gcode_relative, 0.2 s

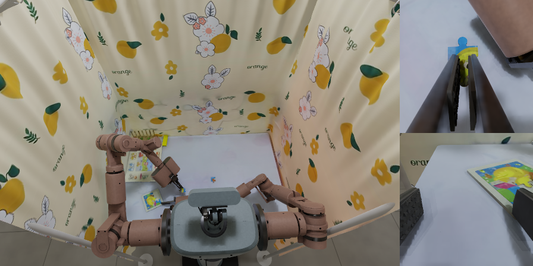R 178 265 20, 6 95 -32, 100 -7 0, 82. L 298 163 68, -40 -50 -77, -77 64 -1, 6. Camera -164 35 1288, 57 -1 -82, -5 -100 -3

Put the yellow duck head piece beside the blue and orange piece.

T2 G91 G1 X5.3 Y-51.9 Z0.7 A-0.5 B0.9 C10.0 S1.9
